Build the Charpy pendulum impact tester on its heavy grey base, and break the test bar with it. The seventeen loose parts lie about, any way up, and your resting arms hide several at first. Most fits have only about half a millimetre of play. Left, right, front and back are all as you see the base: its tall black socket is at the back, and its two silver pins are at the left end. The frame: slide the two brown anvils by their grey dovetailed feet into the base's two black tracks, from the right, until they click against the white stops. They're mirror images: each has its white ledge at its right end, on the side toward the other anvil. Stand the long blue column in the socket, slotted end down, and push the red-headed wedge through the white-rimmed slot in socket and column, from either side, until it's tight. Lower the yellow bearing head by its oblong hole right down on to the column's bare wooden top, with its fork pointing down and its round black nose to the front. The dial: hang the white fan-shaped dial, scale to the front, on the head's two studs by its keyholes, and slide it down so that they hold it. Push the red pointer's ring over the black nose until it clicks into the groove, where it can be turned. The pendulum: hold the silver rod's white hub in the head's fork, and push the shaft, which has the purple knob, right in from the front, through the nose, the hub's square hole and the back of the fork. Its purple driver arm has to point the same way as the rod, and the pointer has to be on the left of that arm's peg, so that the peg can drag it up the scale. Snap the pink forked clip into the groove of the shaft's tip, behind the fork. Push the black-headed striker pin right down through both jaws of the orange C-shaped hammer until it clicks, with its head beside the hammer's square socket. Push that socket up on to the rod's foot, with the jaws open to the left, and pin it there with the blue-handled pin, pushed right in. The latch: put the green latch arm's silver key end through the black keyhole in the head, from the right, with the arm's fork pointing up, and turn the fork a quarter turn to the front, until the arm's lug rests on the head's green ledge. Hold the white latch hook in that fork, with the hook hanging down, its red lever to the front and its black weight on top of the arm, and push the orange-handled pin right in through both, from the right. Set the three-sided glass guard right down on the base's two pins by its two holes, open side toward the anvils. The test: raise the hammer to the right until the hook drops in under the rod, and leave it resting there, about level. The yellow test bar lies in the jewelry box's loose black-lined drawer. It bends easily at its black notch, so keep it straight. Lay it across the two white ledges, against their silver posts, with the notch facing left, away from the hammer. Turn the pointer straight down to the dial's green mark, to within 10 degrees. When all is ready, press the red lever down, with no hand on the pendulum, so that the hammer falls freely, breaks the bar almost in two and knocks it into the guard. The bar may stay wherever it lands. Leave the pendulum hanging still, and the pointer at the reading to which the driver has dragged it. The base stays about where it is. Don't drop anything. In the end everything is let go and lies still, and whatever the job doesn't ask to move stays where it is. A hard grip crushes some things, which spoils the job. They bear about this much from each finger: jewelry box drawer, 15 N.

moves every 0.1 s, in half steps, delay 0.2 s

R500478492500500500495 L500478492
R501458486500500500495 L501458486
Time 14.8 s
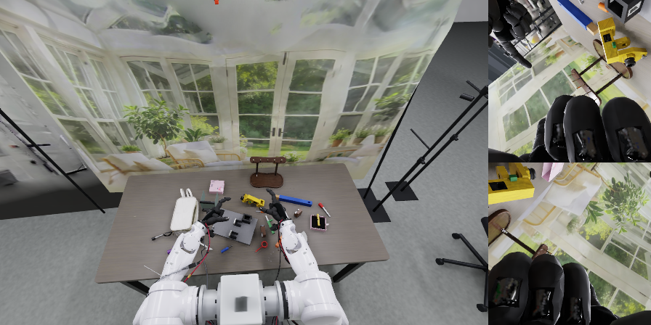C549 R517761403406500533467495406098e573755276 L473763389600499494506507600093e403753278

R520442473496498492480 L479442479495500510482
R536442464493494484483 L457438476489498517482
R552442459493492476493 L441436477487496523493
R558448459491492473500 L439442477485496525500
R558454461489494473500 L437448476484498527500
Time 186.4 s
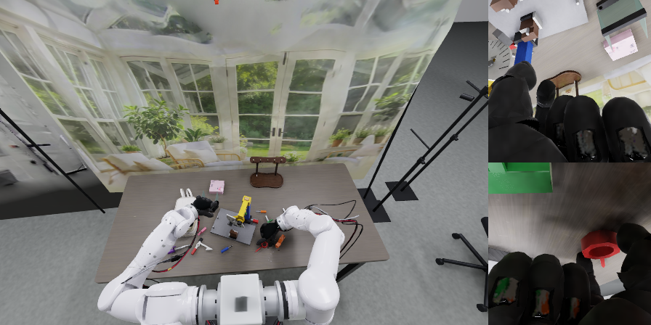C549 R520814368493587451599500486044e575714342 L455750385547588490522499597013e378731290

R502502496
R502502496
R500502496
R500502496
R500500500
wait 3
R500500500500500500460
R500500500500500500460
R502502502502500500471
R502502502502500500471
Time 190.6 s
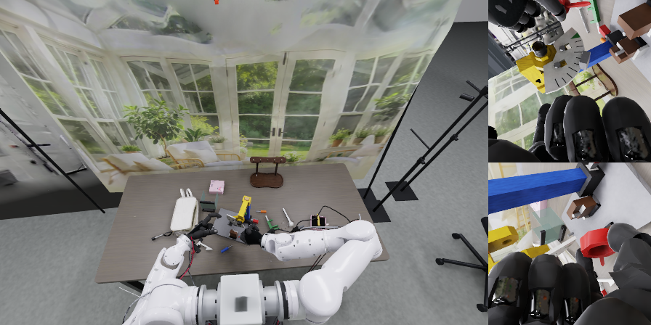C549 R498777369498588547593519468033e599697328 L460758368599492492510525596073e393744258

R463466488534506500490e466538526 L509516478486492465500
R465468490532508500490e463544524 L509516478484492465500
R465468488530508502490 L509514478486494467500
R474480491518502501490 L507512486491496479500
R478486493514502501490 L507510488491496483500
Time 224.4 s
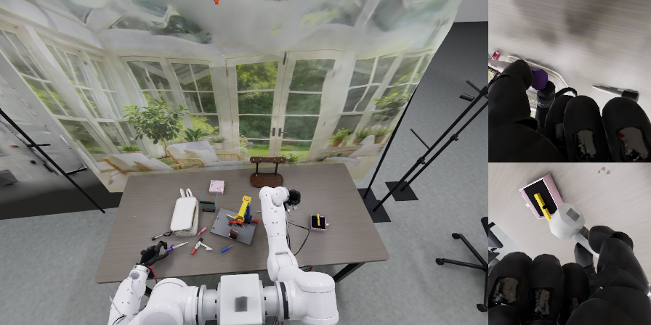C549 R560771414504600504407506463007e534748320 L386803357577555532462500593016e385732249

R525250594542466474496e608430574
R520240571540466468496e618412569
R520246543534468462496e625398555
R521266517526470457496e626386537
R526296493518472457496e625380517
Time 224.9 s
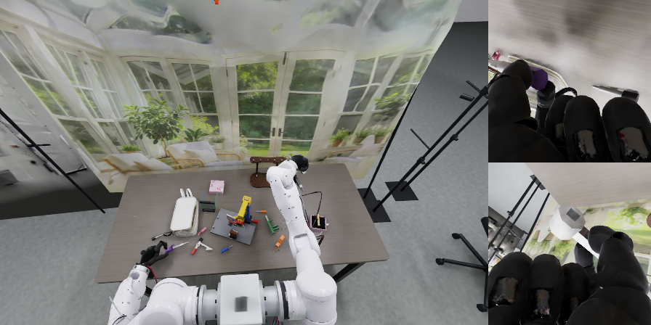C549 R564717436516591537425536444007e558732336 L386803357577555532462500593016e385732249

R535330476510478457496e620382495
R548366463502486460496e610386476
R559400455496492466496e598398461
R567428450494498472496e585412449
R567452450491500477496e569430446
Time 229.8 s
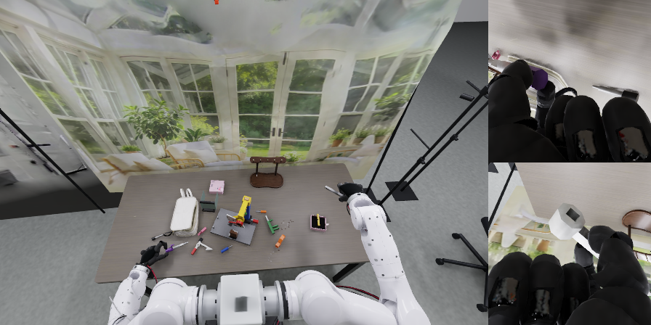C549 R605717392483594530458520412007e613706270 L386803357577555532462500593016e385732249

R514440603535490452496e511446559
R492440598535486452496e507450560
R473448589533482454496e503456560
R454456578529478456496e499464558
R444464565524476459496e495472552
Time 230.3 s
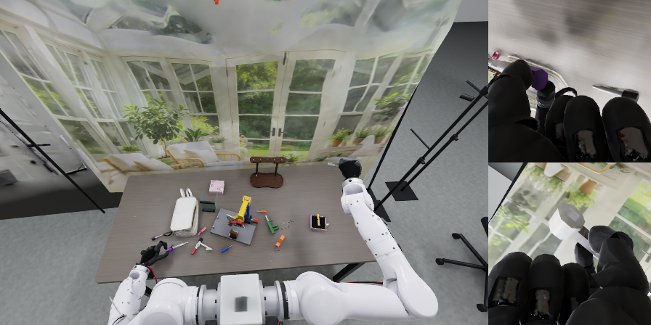C549 R611699417517577561480563425007e616693283 L386803357577555532462500593016e385732249

R439474553520476465496e495478546
R444484539518480471496e494482538
R454492527513484479496e494486530
R471496516507490488496e497492518
R490498507502496496496e498498508
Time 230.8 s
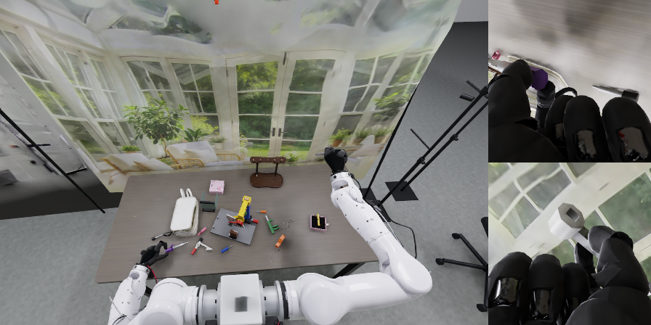C549 R597691431524556579516578440007e615687294 L386803357577555532462500593016e385732249

hold
hold
hold
hold
R494498502500498496496e500498504
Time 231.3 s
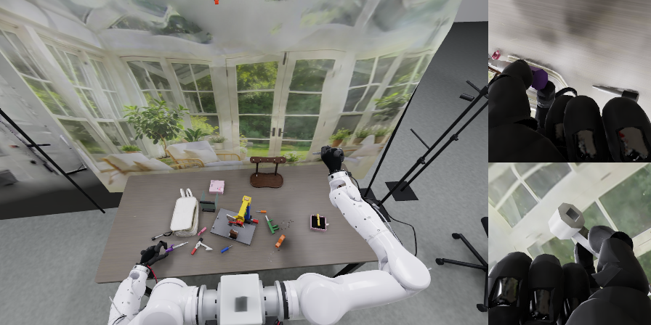C549 R595690432523553581520579442007e615686296 L386803357577555532462500593016e385732249

R479496509505494490496e497496510
R457492516511486485496e495494522
R433496520513476477496e492490532
R409502521516470469496e488490541
R385514518520462463496e483490551
R359530508520452457496e479490559
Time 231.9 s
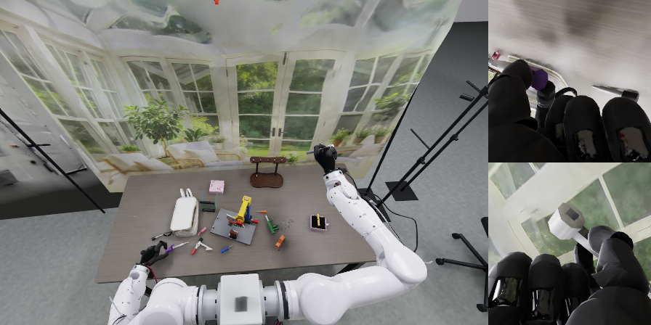C549 R587689435520545587535580451007e614685299 L386803357577555532462500593016e385732249

R344552495521446453496e474494563
R331572476519438451496e470498566
R326600454517432451496e464502570
R332620430515428451496e460506570
R345642407513424449496e456512568
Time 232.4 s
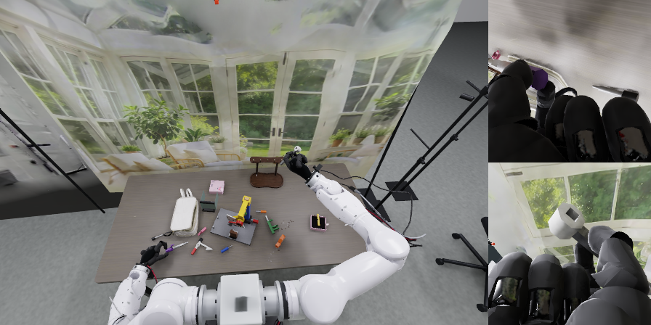C549 R550696434491523597577563492007e609683313 L386803357577555532462500593016e385732249

R368654390511422451496e454518564
R395660378509422452496e453522559
R423658373504424456496e451524553
R451648375502428460496e453524547
R476634386502436464496e458524540
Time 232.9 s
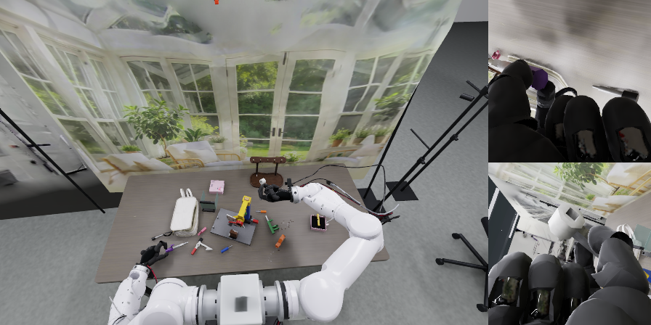C549 R512734405436529571576519562007e597687330 L386803357577555532462500593016e385732249

R494614401502444468496e462522532
R505590420501454474496e469520524
R507564442501466482496e477514517
R506536468499482490496e485510509
R503514488498494496496e494504504
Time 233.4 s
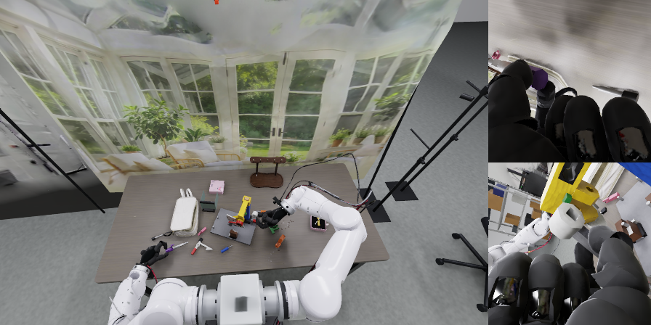C549 R508761381420548536541500591007e588692339 L386803357577555532462500593016e385732249

R500504498
hold
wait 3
R488506503
R480510507
R478510507
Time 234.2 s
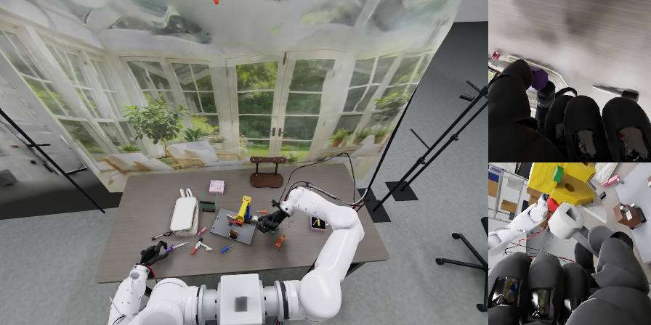C549 R509766377419551529533499594007e586693340 L386803357577555532462500593016e385732249

R486504505
R488502505
R488504505
R484504505
R484504505
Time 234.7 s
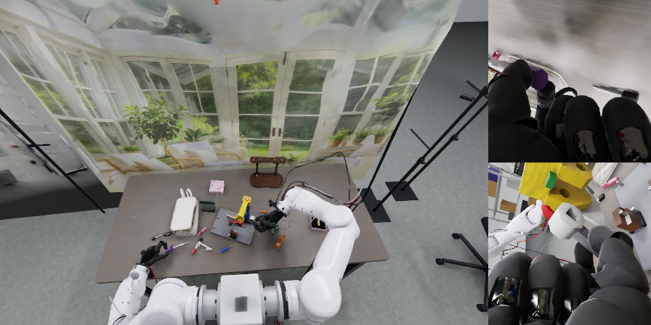C549 R505768378419552529533499594007e583694342 L386803357577555532462500593016e385732249

R484504505
R490502503
R494500502
hold
hold
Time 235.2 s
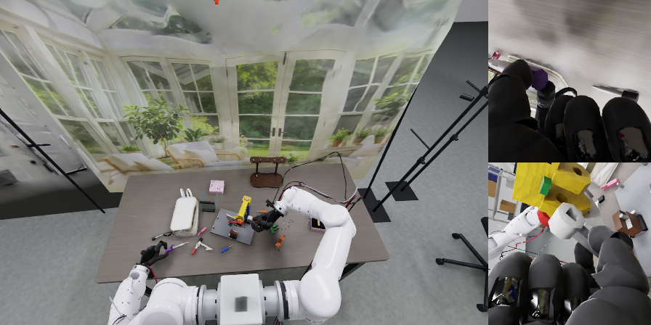C549 R502769379419552529533499594007e581695344 L386803357577555532462500593016e385731248

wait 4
L490468493491494487490
L483436487483488473490
L477418485484486471490
L479420483483486473490
L483424483481488473490
L487426483480488471490
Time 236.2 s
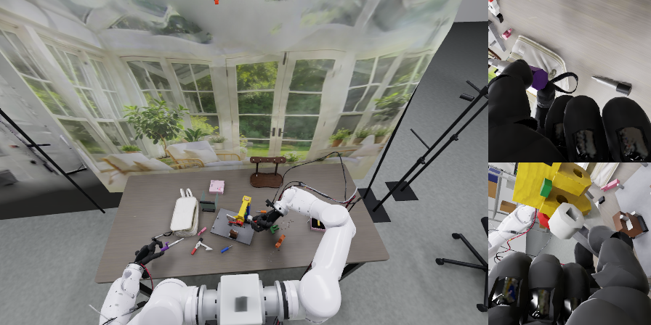C549 R502769379419552529533499594007e581695344 L383793355583545534456514589016e383725244

L495436486480490471490
L501442486480492471490
L507448486480494471490
L511452489479494473490
L515458489478494473490
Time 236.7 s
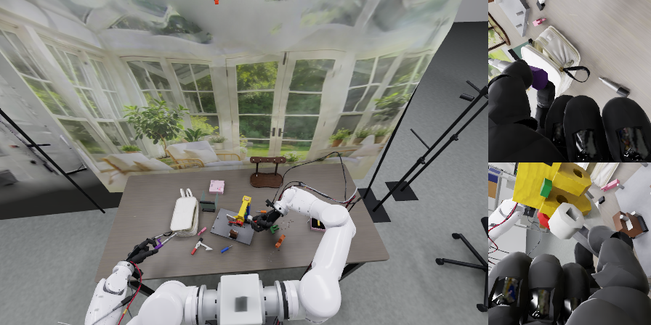C549 R502769379419552529533499594007e581695344 L381777352589527536455543579016e381714238

L519460489478496471490
L521462489478498471490
L521466491478498471490
L525468491478498471490e504506498
L527470491478498471490e504510498
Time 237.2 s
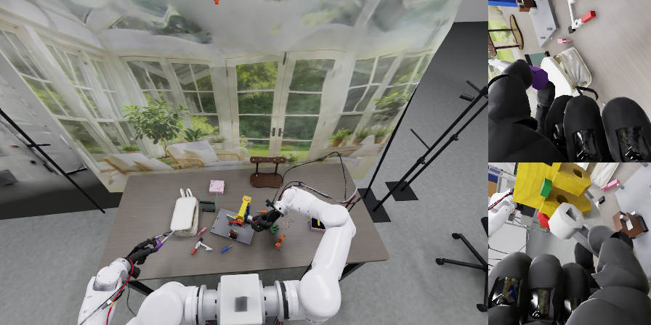C549 R502769379419552529533499594007e581695344 L386765348593508537469571564016e380709236

L528470494480498469490
L530474494478500471490
L532478494478502471490
L534478494478502471490
L535482492476502471490e495508510
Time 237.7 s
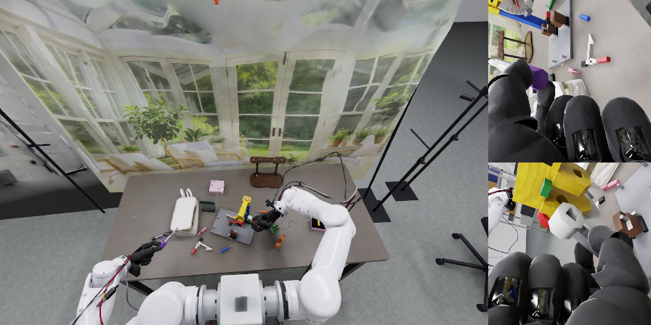C549 R502769379419552529533499594007e581695344 L393759346592490538491588546016e380709237

L535482492476502471490e497510510
L538482494480502469490
L540486492478502469490
L540490492476504469490
L542490492478504469490
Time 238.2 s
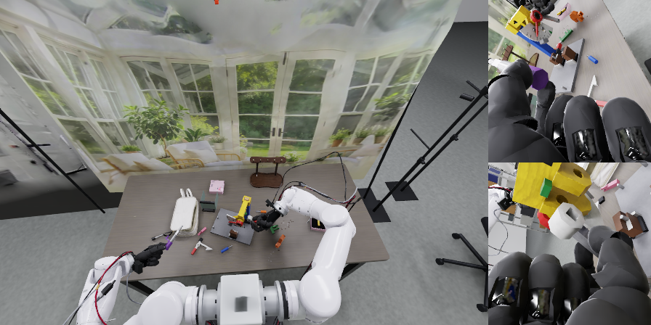C549 R502769379419552529533499594007e581695344 L402754344587473541516595527016e378709239

L544494492478502469490
L547496491478502469490
L549496491478504469490
L550496493478504469490e483486523
L552496493476504469490e478480527
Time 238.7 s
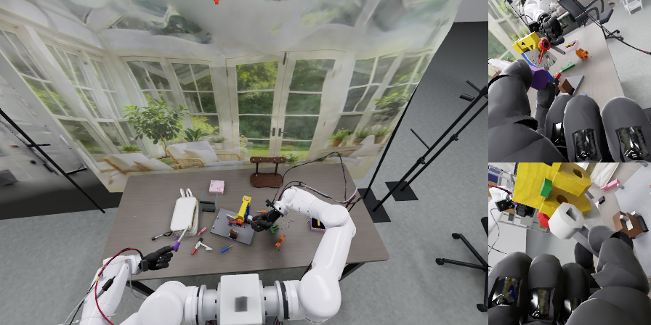C549 R502769379419552529533499594007e581695344 L413752342578459546543590507016e376710243

L553502489476506469490
L555504489476504469490
L555504491476504469490
L561506491478504469490e478482543
L565508492478502469490e473478555
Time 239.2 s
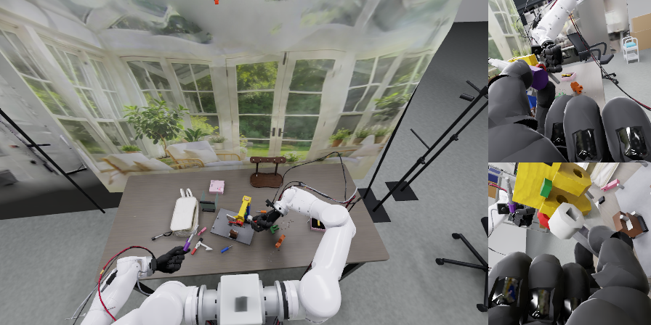C549 R502769379419552529533499594007e581695344 L426751341566448554567573489016e372708249

L571518486474504468490
L575520486476504469490
L575520490478502469490
L575518492478502469490e517560513
L550510495487500479490e511538513
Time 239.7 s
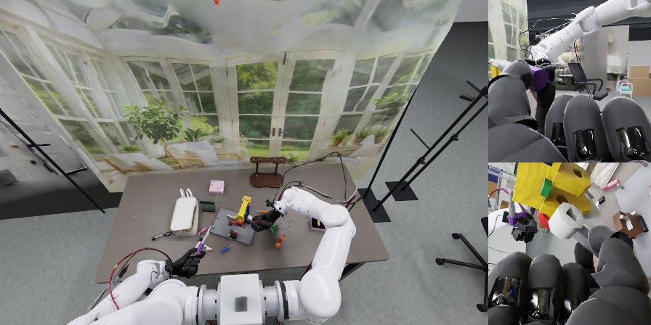C549 R502769379419552529533499594007e581695344 L441753339553443563583551477016e369708258

L550510497487500481490
L562514497481500475490
L550510497487500479490
L550510499487500479490e521544511
L558516497483500475490e527548516
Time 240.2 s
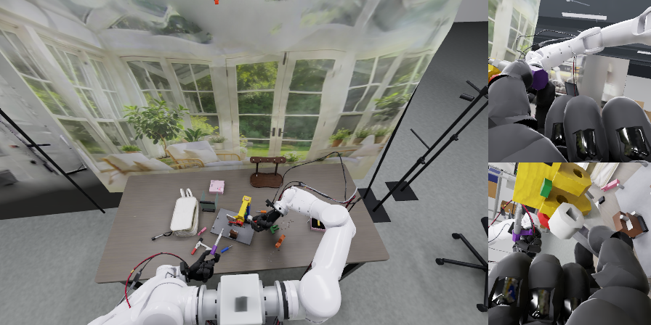C549 R502769379419552529533499594007e581695344 L457757337540444573592526470016e375722259

L550514493485502479490
L542512502489500483490
L539514510491500485490
L539514510491500485490e519532523
L530510510493500490490e508520529
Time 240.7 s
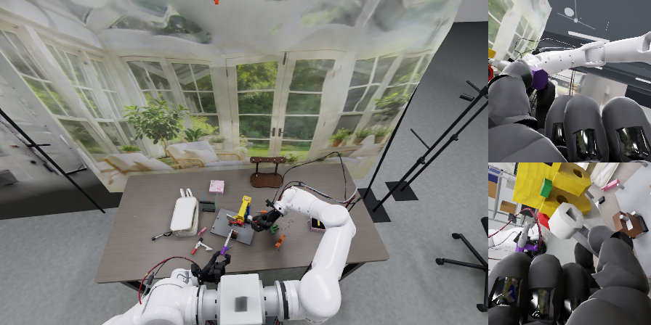C549 R502769379419552529533499594007e581695344 L467759337531446578594508468016e380732260

L518506503496502496490
L510506509
L507508514
L507506514e499504526
L505506512e494500528
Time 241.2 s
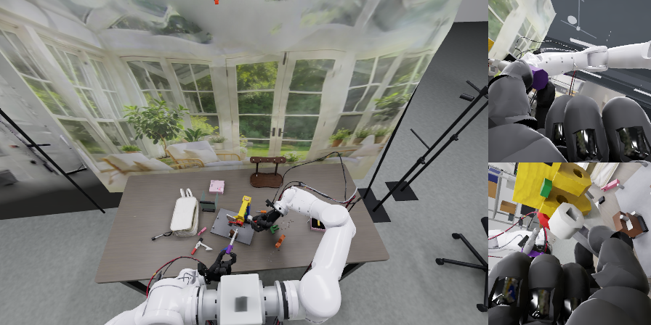C549 R502769379419552529533499594007e581695344 L474762340527448581595499468016e384737264

L505506512
L505506514
L505504510
L504502504e497500516
Le495496514
